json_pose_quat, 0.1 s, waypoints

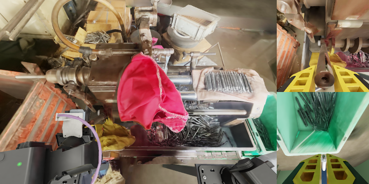R 223 -760 -96, -22 -21 -95, 20 -97 16, 5. L 149 190 81, 70 1 -72, 2 -100 1, 25. Camera 48 1 539, 48 1 -88, 1 -100 -1
{"right": {"position": [0.223, -0.760, -0.096], "rotation": [0.094, 0.984, 0.091, -0.120], "gripper": 0.005}, "left": {"position": [0.149, 0.190, 0.081], "rotation": [0.000, -0.927, -0.011, -0.375], "gripper": 0.025}}

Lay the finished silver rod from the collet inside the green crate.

{"right": {"position": [0.222, -0.767, -0.110], "rotation": [0.109, 0.981, 0.092, -0.128], "gripper": 0.000}, "left": {"position": [0.149, 0.191, 0.081], "rotation": [0.002, -0.928, -0.007, -0.374], "gripper": 0.000}}
